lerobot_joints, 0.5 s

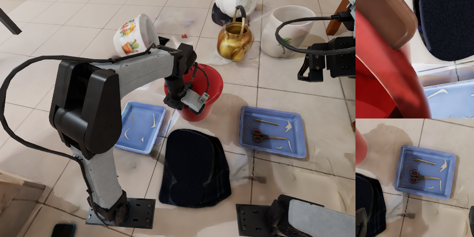R joints -13 77 97 -83 -5 -12, 275 -281 438, 46 -2 -89, 0 -100 2, 98. L joints -26 115 88 -56 1 93, 366 51 197, 11 -7 -99, -87 48 -13, 5. Camera -3 0 712, 51 11 -85, 6 -99 -9
{"right_j1.pos": -13.2, "right_j2.pos": 77.0, "right_j3.pos": 97.4, "right_j4.pos": -83.4, "right_j5.pos": -5.0, "right_j6.pos": -12.3, "right_grip.pos": 100, "left_j1.pos": -26.1, "left_j2.pos": 114.5, "left_j3.pos": 87.9, "left_j4.pos": -55.7, "left_j5.pos": 0.7, "left_j6.pos": 92.8, "left_grip.pos": 5}

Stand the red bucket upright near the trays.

{"right_j1.pos": -13.2, "right_j2.pos": 77.0, "right_j3.pos": 97.4, "right_j4.pos": -83.4, "right_j5.pos": -5.0, "right_j6.pos": -12.3, "right_grip.pos": 100, "left_j1.pos": -27.6, "left_j2.pos": 123.5, "left_j3.pos": 94.5, "left_j4.pos": -53.7, "left_j5.pos": 0.7, "left_j6.pos": 96.8, "left_grip.pos": 0}
